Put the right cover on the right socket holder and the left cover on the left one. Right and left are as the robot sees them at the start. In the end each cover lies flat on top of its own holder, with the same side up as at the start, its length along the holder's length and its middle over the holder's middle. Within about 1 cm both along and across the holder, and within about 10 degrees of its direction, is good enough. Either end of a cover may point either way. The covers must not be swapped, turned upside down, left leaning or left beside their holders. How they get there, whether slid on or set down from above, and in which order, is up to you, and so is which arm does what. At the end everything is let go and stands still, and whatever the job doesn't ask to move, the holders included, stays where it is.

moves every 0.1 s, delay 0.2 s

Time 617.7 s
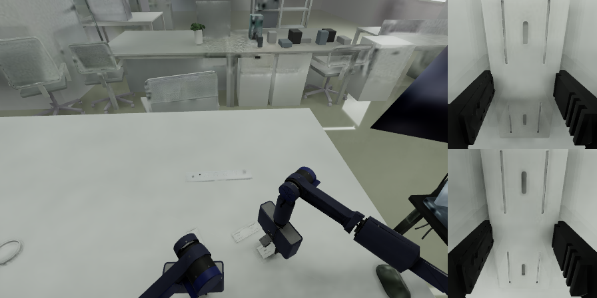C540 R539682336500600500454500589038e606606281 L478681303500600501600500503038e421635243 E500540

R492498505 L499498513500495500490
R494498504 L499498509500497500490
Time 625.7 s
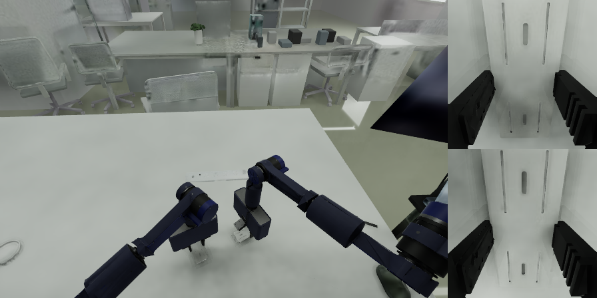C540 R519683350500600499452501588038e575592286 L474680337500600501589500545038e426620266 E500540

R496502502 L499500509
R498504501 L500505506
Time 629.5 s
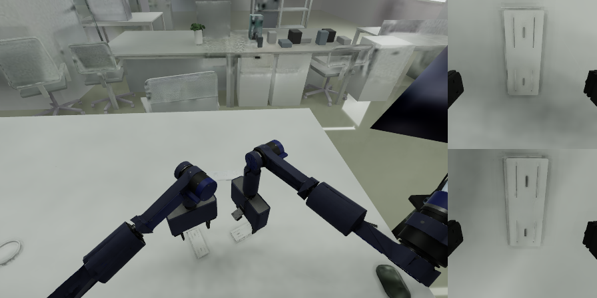C540 R517670351500600499451501587082e577589289 L474668342500600501589500545081e425615272 E500540

hold
hold
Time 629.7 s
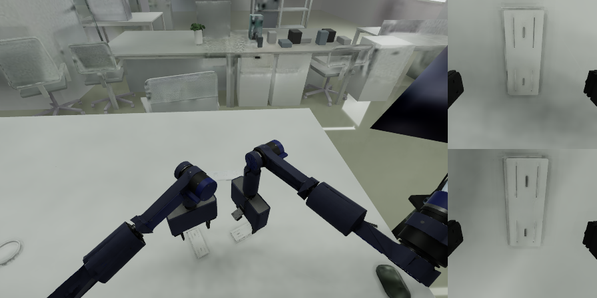C540 R517670351500600499451501587082e577589289 L474668342500600501589500545081e425615272 E500540

done
